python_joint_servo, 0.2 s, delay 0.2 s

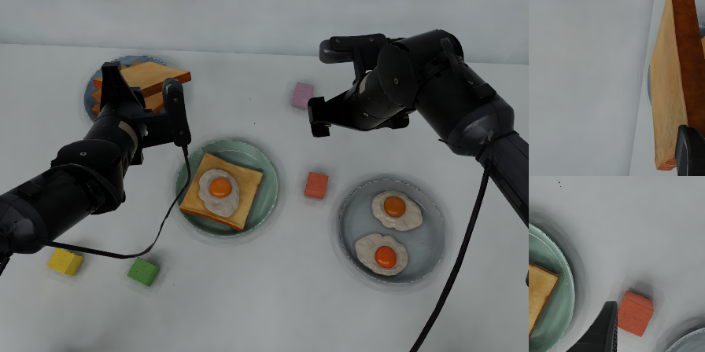R joints 23 109 -92 2 61 12, 399 -112 158, 22 14 -97, 21 -97 -9, 86. L joints -25 91 -52 80 27 -10, 420 205 176, 80 12 -58, -58 -6 -81, 7. Camera 101 -3 697, 36 2 -93, 4 -100 0
right.servo_j([0.408, 1.902, -1.603, 0.036, 1.068, 0.208])
right.gripper.move(0.086)
left.servo_j([-0.443, 1.591, -0.908, 1.396, 0.473, -0.175])
left.gripper.move(0.007)

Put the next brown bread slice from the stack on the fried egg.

left.servo_j([-0.309, 1.456, -0.750, 1.414, 0.067, 0.097])
left.gripper.move(0.006)
